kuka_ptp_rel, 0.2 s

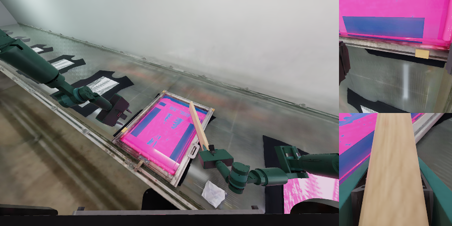R joints -75 68 15 -119 -34 95 81, 376 -232 148, 81 7 -59, 10 -100 2, 23. L joints -47 78 90 -123 -23 10 -40, 501 265 292, 36 -11 -93, -77 52 -37, 80. Torso joints 30. Base. Camera 60 -3 833, 66 0 -75, -1 -100 0

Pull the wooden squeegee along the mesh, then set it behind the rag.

R: PTP_REL {A1 -6.17, A2 0.09, A3 2.38, A4 -3.33, A5 -7.09, A6 10.40, A7 4.33}
R: GRIP(0.0)
L: GRIP(80.0)
